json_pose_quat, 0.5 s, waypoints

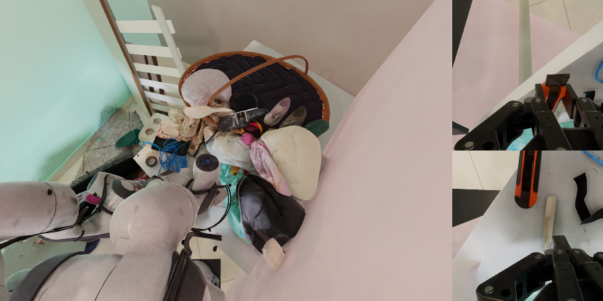R 306 -279 71, -10 12 -99, 99 -6 -11, 1. L 285 -136 35, -10 -61 -79, 98 -18 2, 26. Camera 96 -374 975, 44 0 -90, -1 -100 0
{"right": {"position": [0.306, -0.279, 0.071], "rotation": [0.078, -0.727, -0.683, -0.003], "gripper": 0.001}, "left": {"position": [0.285, -0.136, 0.035], "rotation": [0.214, 0.728, 0.605, -0.243], "gripper": 0.026}}

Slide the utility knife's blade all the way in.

{"right": {"position": [0.306, -0.287, 0.059], "rotation": [0.008, -0.725, -0.685, 0.067], "gripper": 0.032}, "left": {"position": [0.384, -0.045, 0.186], "rotation": [0.195, 0.681, 0.670, -0.222], "gripper": 0.000}}
